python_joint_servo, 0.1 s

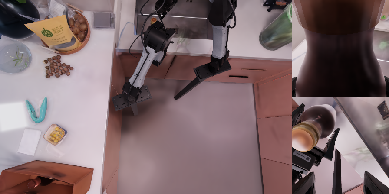R joints 28 119 110 -82 1 -3, 349 -65 283, -1 -2 -100, 51 -86 1, 56. L joints -52 137 40 74 -45 -16, 354 -8 129, 96 -8 -28, -8 -100 -1, 93. Camera -173 271 1036, 17 -11 -98, -35 -93 4
right.servo_j([0.495, 2.078, 1.912, -1.424, 0.011, -0.044])
right.gripper.move(0.056)
left.servo_j([-0.902, 2.393, 0.705, 1.286, -0.786, -0.283])
left.gripper.move(0.093)

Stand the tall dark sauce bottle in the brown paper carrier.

right.servo_j([0.398, 1.968, 1.778, -1.393, 0.006, -0.168])
right.gripper.move(0.057)
left.servo_j([-0.908, 2.174, 0.670, 1.027, -0.750, -0.322])
left.gripper.move(0.080)
